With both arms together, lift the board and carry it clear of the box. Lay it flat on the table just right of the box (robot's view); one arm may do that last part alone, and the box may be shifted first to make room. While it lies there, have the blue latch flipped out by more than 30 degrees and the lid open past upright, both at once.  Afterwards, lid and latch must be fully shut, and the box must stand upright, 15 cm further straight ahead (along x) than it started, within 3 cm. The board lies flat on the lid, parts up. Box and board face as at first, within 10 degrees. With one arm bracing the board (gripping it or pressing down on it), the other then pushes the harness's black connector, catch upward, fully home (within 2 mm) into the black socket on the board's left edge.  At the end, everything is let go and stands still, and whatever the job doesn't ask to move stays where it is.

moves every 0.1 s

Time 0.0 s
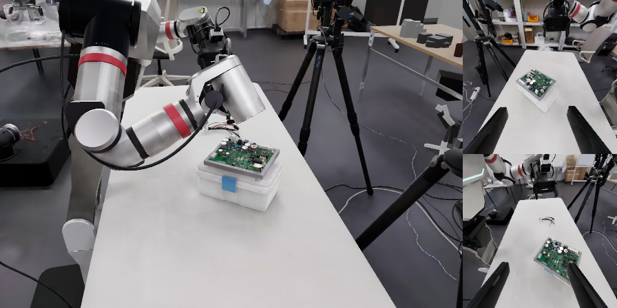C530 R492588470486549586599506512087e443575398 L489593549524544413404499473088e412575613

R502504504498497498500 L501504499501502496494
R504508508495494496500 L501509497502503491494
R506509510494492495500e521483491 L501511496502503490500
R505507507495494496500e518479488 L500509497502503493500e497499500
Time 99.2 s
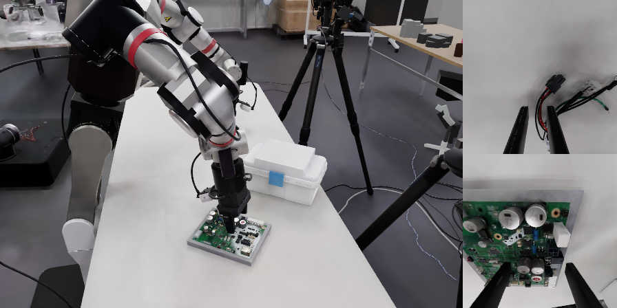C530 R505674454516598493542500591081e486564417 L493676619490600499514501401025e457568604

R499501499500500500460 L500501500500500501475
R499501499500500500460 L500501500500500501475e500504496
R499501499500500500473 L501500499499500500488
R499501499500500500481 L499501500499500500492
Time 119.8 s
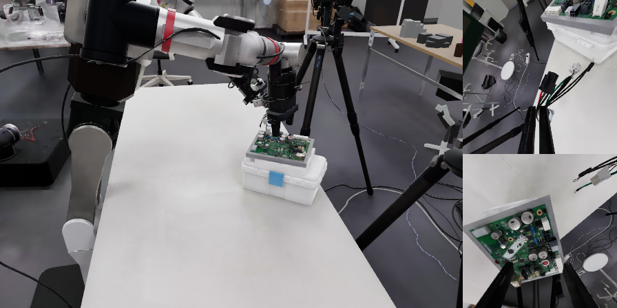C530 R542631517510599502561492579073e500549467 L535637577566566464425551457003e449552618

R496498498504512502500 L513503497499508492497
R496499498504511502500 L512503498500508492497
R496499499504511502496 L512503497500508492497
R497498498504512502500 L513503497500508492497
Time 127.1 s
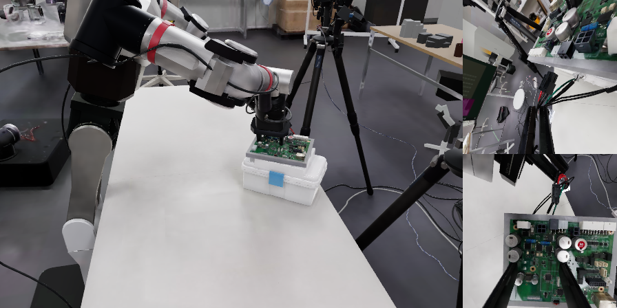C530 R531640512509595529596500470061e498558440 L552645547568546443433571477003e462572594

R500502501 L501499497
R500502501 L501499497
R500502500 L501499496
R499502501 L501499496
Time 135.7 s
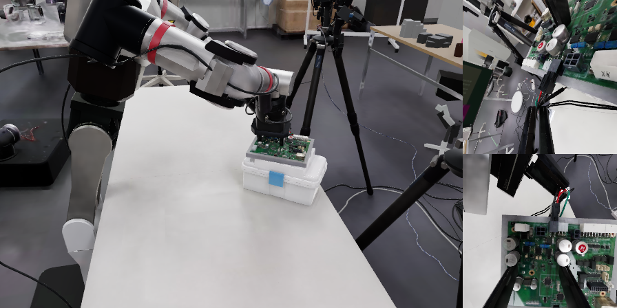C530 R532641513509595530596500470061e498559441 L550645541564549441431570482003e463572593

R498503499 L498501496
R498503499 L498501496
R498503499 L499500497
R498503499 L498500497
R498503499 L498500497
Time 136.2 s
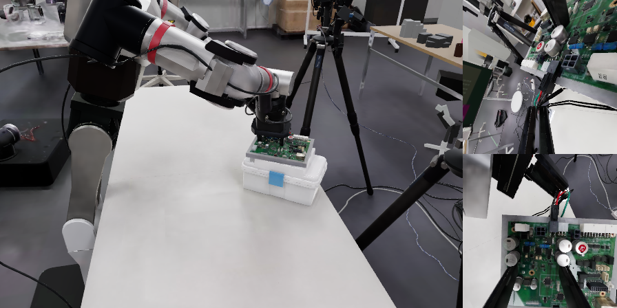C530 R532641513509595530596500470061e498559441 L550645541564549441430570482003e463572593

R498503499 L499500497
R498503499
R498503499
R498503499
R498503499
R498503499
R498503499
R498503499
R498503499
R498503499 L499499499501500500497
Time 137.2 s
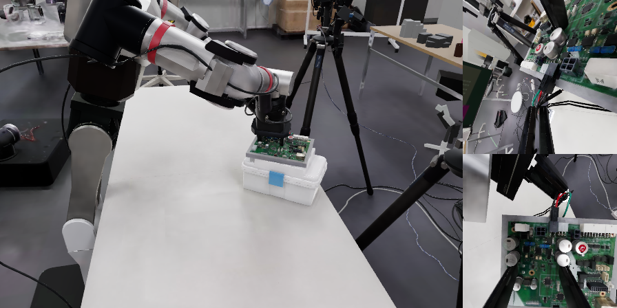C530 R532641513509595530596500470061e498559441 L549645540564549441430569482003e463572593

R498503499 L498499497502501499497
R498503499 L499499498
R498503499 L499499497
R498503499 L498499496
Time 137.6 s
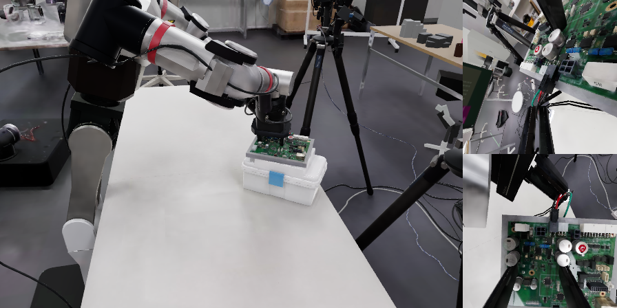C530 R532641513509595530596500470061e498559441 L549645540564549441431570484003e463572594

R498503500 L498499495
R498503500 L498499495
R498503500 L498498495
R498503500 L498498494499502499497
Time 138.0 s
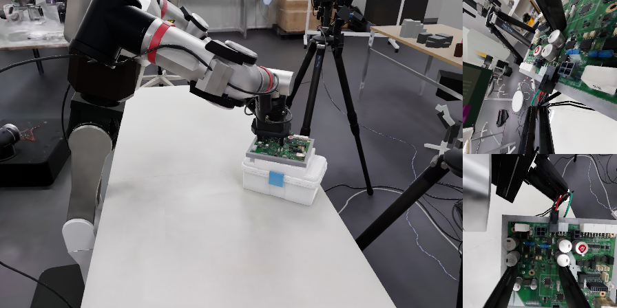C530 R532641513509595530596500470061e498559441 L549645539564550442431571484003e462572594

R498503500 L498498493
R498503500 L497498492
R498503501 L497498491
R498503501 L497498490
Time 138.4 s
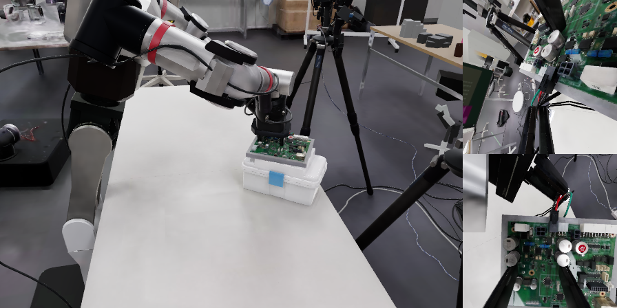C530 R532641513509595529596500470060e498559442 L549645539565549442431571484003e462572594

R498503501 L496498490
R498503501 L496497489498503500497
R498503501 L496497488498503500497
R498503501 L495498487497503500497
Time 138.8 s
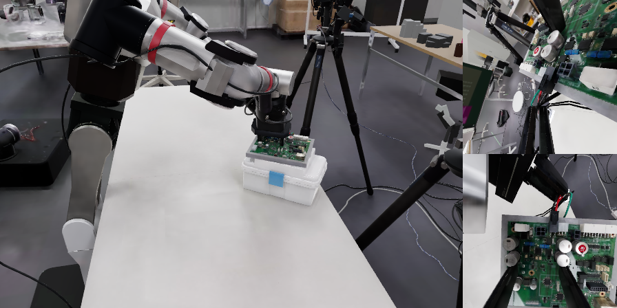C530 R532641513509595529596500471060e498559442 L549645539564550442431571484003e462572594

R498503502 L495497487497503500497
R498503501 L496497487497503500497
R498503501 L496497487498503500497
R498503501 L496497487498502500497
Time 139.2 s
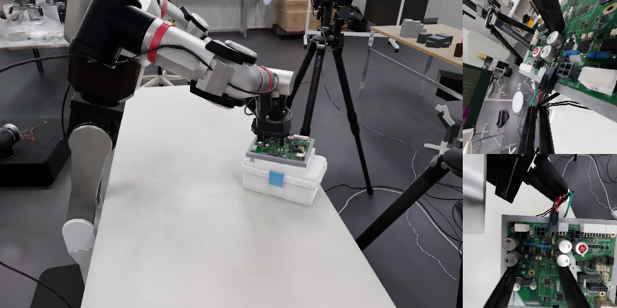C530 R532641513509595529596500471060e498559442 L549645539564550442431571485003e463572594

R498503501 L496497487498502500497
R498503501 L496497487497503500497
R498503501 L496497487497503499497
R498503501 L495497488497502500497
